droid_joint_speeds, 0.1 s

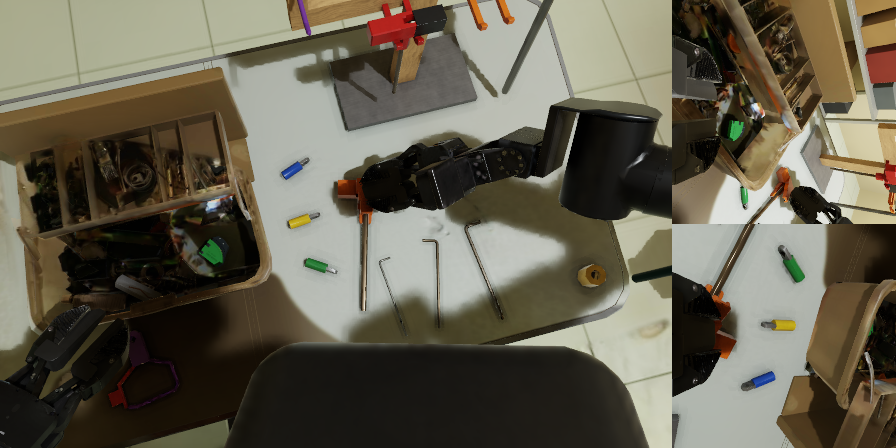R joints -51 -65 83 -116 -15 10 27, 371 -83 27, 18 69 -70, 93 11 35, 0. L joints -64 127 -118 -139 47 -18 -12, 245 295 148, 67 -53 -52, -62 -78 0, 18. Camera 156 24 780, 23 -5 -97, -23 -97 0

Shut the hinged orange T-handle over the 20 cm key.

[0.01, 0.00, 0.01, -0.01, 0.01, 0.01, -0.02, 1.00, 0.00, 0.00, 0.00, 0.00, 0.00, 0.00, 0.00, 0.78]
